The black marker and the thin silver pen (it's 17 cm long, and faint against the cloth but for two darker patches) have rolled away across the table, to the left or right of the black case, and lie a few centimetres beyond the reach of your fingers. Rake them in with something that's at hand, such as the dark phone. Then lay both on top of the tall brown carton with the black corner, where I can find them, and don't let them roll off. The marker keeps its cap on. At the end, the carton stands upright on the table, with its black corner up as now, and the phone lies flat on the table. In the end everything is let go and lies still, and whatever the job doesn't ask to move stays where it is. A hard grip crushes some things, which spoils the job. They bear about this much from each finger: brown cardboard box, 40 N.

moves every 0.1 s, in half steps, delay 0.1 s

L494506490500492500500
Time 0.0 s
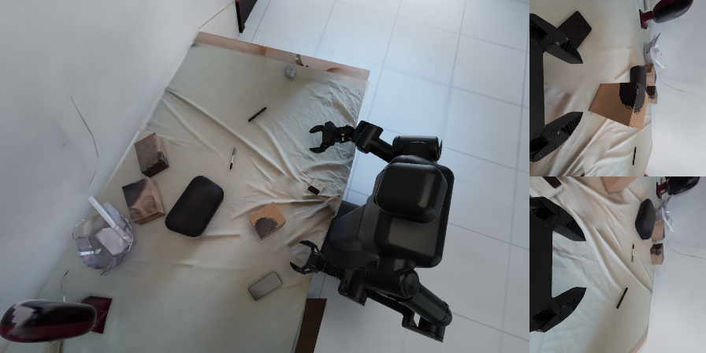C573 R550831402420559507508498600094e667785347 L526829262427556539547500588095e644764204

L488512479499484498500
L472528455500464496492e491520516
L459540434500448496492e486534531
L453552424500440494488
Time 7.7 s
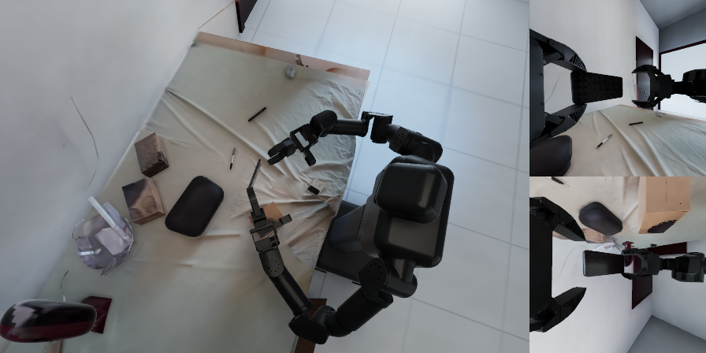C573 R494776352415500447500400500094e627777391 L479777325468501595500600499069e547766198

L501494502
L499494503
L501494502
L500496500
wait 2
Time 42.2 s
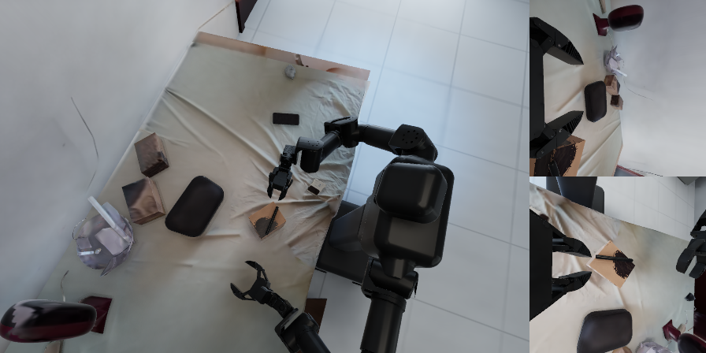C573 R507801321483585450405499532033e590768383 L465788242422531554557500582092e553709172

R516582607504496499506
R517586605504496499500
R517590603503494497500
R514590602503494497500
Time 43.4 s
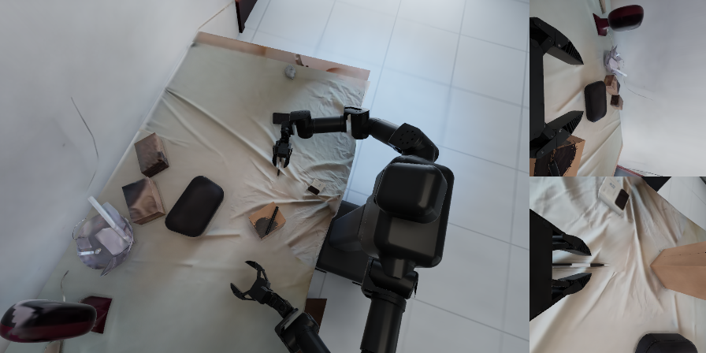C573 R517853375492588453401500517040e600768392 L465788242422531554557500582092e553709172

R496512506
R496504501
R496498500
hold
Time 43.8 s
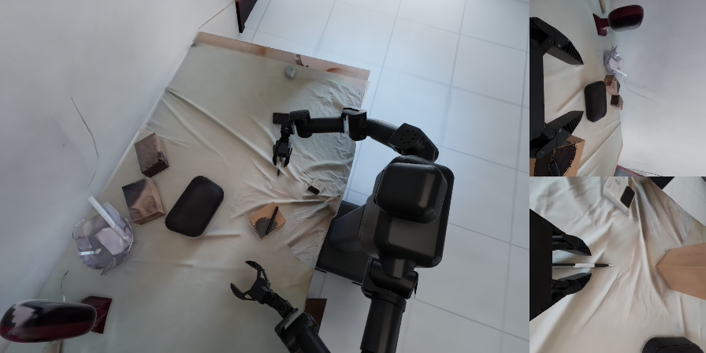C573 R517856377493588454401501516040e598768390 L465788242422531554557500582092e553709172

R497498499
R497498499
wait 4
R499506498
R500510496
R503510497
R504512500
R504516500
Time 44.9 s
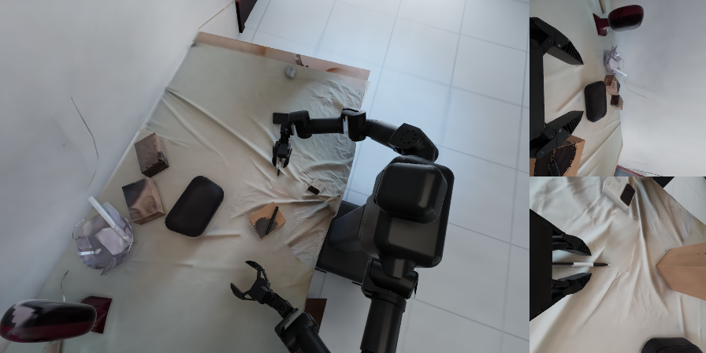C573 R516857376493588454401500516040e597768389 L465788242422531554557500582092e553709172

R503514501
R501512502
R501512502
R501514502
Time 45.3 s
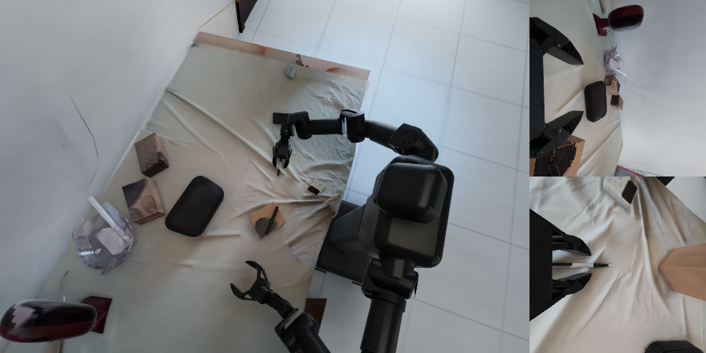C573 R517860376493588454401500515040e595768388 L465788242422531554557500582092e553709172

R501514502
R501516504
R500500500
R500500500500500500500
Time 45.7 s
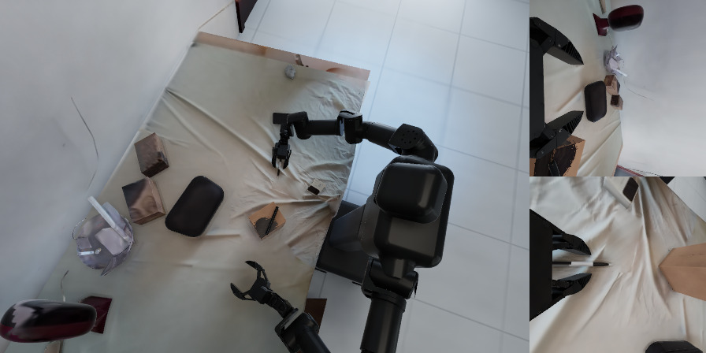C573 R516861376492588453401500515042e593768386 L465788242422531554557500582092e553709172

hold
R501502504
R501498502500500500493
R503496501500500500493
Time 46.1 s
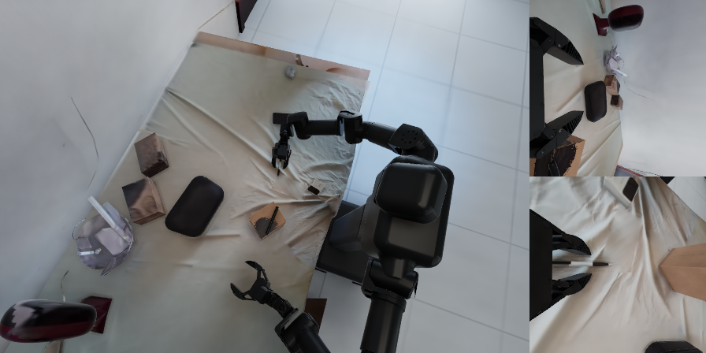C573 R516861376492588453401499515040e593768386 L465788242422531554557500582092e553709172

R503496501500500500461
R503500501499500498464
R503500501499500498476
R503502501500502500492
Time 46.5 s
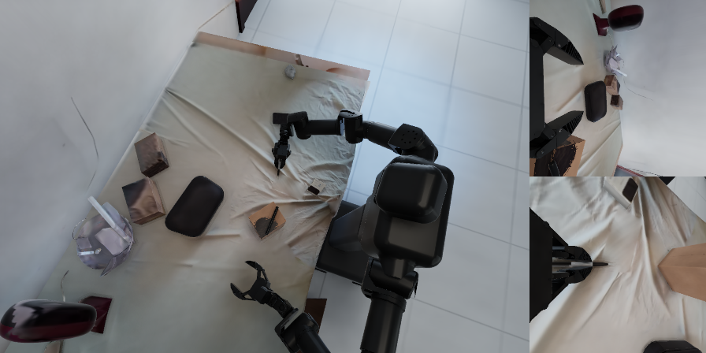C573 R516860376493588453401499515010e594768387 L465788242422531554557500582092e553709172

R503502501500500500492
R503500501500500500492
hold
hold
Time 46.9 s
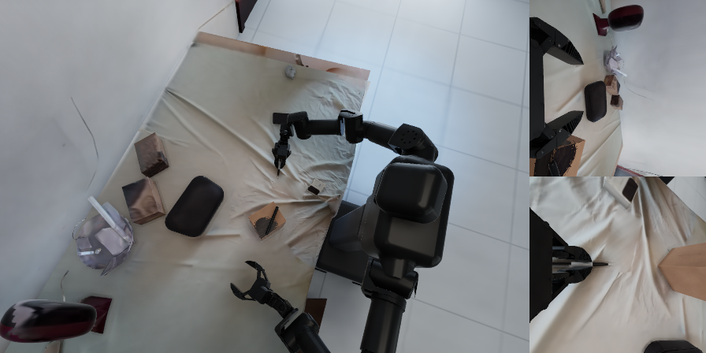C573 R516860376492588453401499515010e594768387 L465788242422531554557500582092e553709172

hold
hold
R500486500
R500472500500502500492
R495434493498504501492
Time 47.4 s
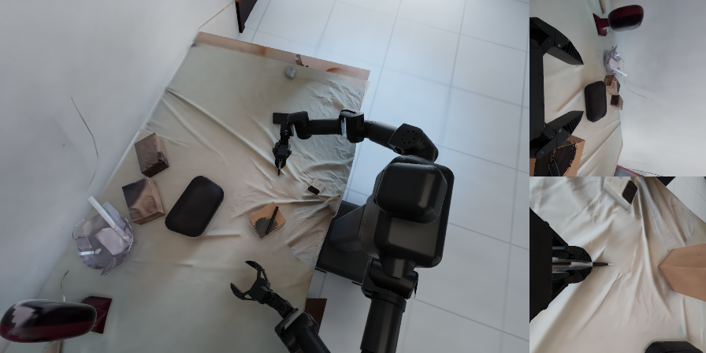C573 R516860376493588454401500515010e595768388 L465788242422531554557500582092e553709172

R495404487498506501492
R485380474500506504492
R485370461500504504492
R482370443499504503492
